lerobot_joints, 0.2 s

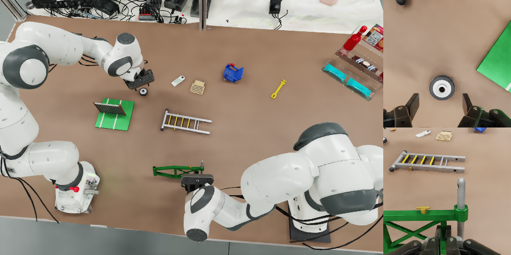R joints 94 24 9 -127 -60 121 144, 50 -14 71, 71 3 -71, 4 -100 0, 9. L joints 11 23 -35 -129 24 146 108, 491 304 63, -1 0 -100, -50 86 1, 67. Camera -186 -4 1162, 39 2 -92, 8 -100 1
{"right_j1.pos": 93.8, "right_j2.pos": 23.6, "right_j3.pos": 8.9, "right_j4.pos": -126.7, "right_j5.pos": -60.4, "right_j6.pos": 120.7, "right_j7.pos": 144.4, "right_grip.pos": 10, "left_j1.pos": 11.3, "left_j2.pos": 23.3, "left_j3.pos": -34.7, "left_j4.pos": -128.6, "left_j5.pos": 24.0, "left_j6.pos": 145.6, "left_j7.pos": 108.4, "left_grip.pos": 75}

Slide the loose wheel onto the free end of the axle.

{"right_j1.pos": 93.7, "right_j2.pos": 23.8, "right_j3.pos": 8.9, "right_j4.pos": -126.8, "right_j5.pos": -60.4, "right_j6.pos": 121.0, "right_j7.pos": 144.5, "right_grip.pos": 0, "left_j1.pos": 9.2, "left_j2.pos": 25.8, "left_j3.pos": -32.1, "left_j4.pos": -128.5, "left_j5.pos": 26.2, "left_j6.pos": 148.0, "left_j7.pos": 106.8, "left_grip.pos": 75}
